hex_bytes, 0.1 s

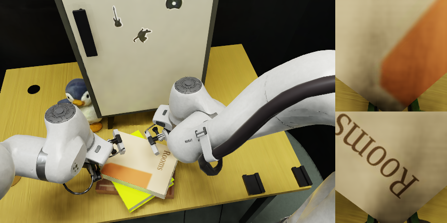R 40 847 444, -3 100 -3, -44 1 90, 32. L -232 842 368, 3 100 1, 44 0 -90, 33. Camera 954, 0 81 59, 100 0 0

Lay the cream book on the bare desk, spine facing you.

8058037C8800800800A6B8048037C7800800800A23
